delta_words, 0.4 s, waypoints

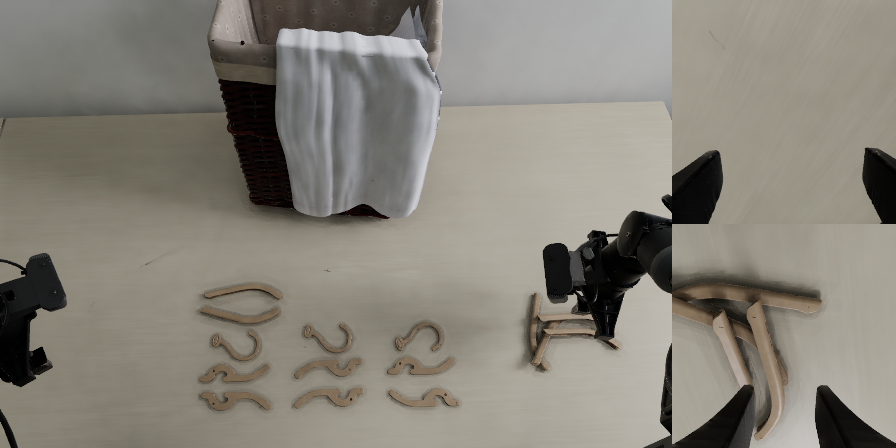R 394 778 291, 2 100 4, 15 -4 99, 33. L -424 731 207, -2 100 2, 54 2 -84, 79. Camera 855, 1 88 48, 100 -1 0

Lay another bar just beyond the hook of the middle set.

R right 40 down 2 near 9 tipnear 2 tipleft 1 open 1 L right 0 tipaway 0 open 1
